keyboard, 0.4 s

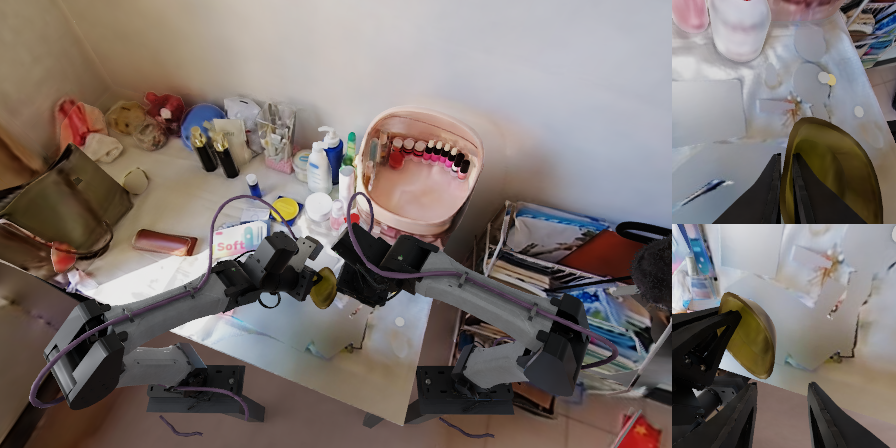R 23 783 296, -33 93 15, 88 36 -29, 33. L -53 843 349, 61 73 31, 72 -35 -60, 7. Camera 972, -1 86 50, 100 1 0

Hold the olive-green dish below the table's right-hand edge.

R> x1 L> a1 x7
